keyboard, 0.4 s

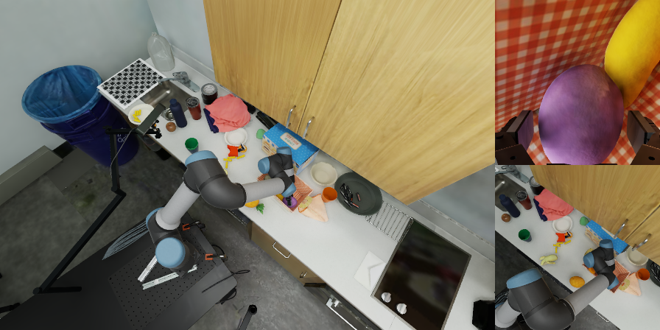R 241 1213 400, 17 68 -71, 29 66 70, 70. Camera 1272, 0 89 46, 100 0 0

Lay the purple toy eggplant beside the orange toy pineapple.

> s1 x1
